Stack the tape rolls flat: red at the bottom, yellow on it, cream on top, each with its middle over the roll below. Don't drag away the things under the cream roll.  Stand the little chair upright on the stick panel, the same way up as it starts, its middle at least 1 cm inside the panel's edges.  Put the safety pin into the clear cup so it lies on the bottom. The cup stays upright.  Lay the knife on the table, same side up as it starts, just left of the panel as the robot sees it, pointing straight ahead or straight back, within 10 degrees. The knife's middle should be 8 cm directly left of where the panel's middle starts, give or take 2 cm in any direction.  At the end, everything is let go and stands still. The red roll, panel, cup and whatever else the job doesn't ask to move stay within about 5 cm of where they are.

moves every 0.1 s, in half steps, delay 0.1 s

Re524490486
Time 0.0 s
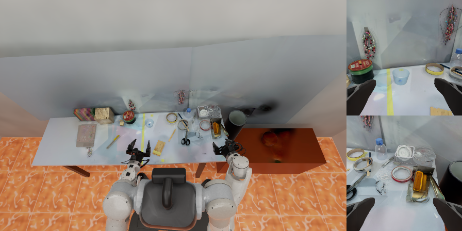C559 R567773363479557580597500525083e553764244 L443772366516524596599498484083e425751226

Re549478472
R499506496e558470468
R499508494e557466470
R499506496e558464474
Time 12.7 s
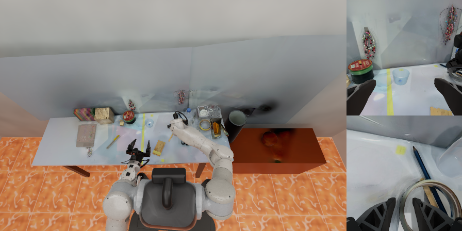C559 R501808412501585553598489516026e558742327 L443772366516524596599498484083e425751226

R501510498500500500474
R502502500500500500488
R500502498500500500494
R500482498500500500494
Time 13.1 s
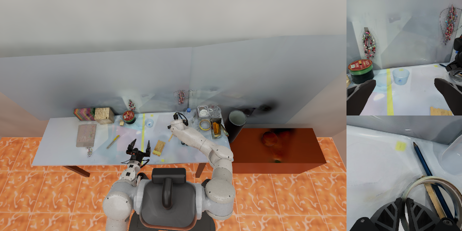C559 R501809412501585553598489516008e558742327 L443772366516524596599498484083e425751226

R500460498500500500494
R500448502
R501446504
R500466502
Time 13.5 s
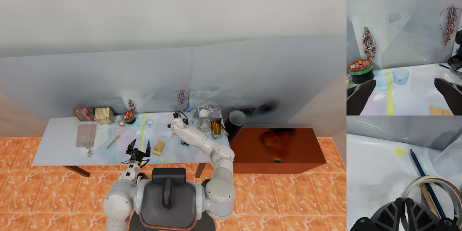C559 R501801411501585553598490515007e560741327 L443772366516524596599498484083e425751226

R499486502
hold
hold
R520498499
R540496497498498500494
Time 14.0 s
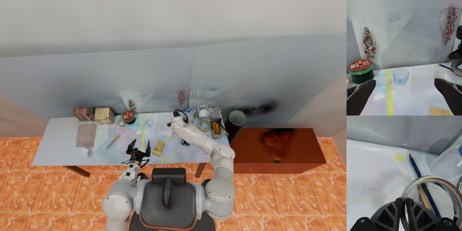C559 R502799412501584554598490515007e563740326 L443772366516524596599498484083e425751226

R579496496497500505494
R605496494497500507494
R626494495496500507494
R628492493496498507494
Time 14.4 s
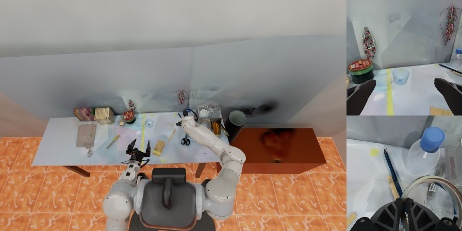C559 R522798411496586551599495516007e576737321 L443772366516524596599498484083e425751226

R624494496497500507494
R616500494497500507494
R569516494
R532530497
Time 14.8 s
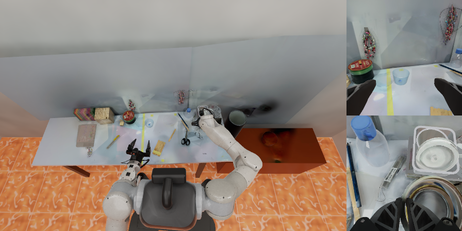C559 R544798410492586550599499516007e589732314 L443772366516524596599498484083e425751226

R503530497e501492506
R502522500e500488508
R502508501500500500520
R502504500498502500520
